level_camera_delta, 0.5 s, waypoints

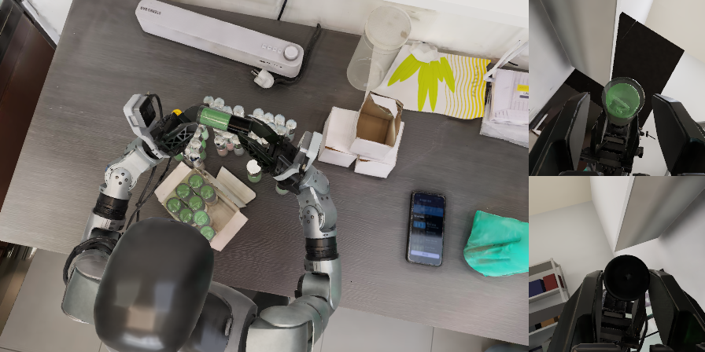R -27 676 236, -67 -60 44, 26 36 90, 30. L -105 678 258, 72 -66 20, -24 -51 -82, 45. Camera 975, 0 97 23, 100 0 0

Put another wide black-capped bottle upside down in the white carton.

R500500500500500500484 L501500500500500500465
